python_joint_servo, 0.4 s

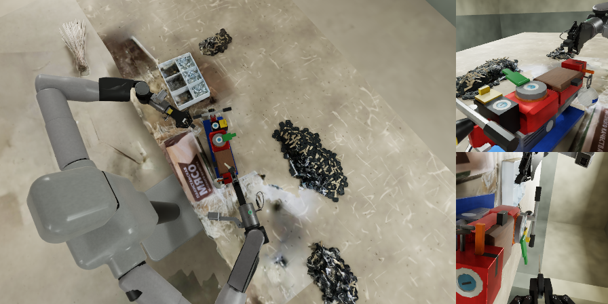R joints 66 73 -78 -100 -27 -45 -12, 436 -100 176, 28 95 -13, -6 15 99, 7. L joints -99 82 129 -104 -74 -20 -39, 416 179 90, 40 -88 -24, -91 -41 0, 0. Camera 336 -203 1046, 15 20 -97, 83 -56 1
right.servo_j([1.150, 1.274, -1.353, -1.753, -0.479, -0.780, -0.214])
right.gripper.move(0.007)
left.servo_j([-1.726, 1.427, 2.257, -1.818, -1.286, -0.340, -0.683])
left.gripper.move(0.000)

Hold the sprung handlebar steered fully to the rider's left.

right.servo_j([1.210, 1.013, -1.198, -1.595, -0.944, -0.929, -0.303])
right.gripper.move(0.000)
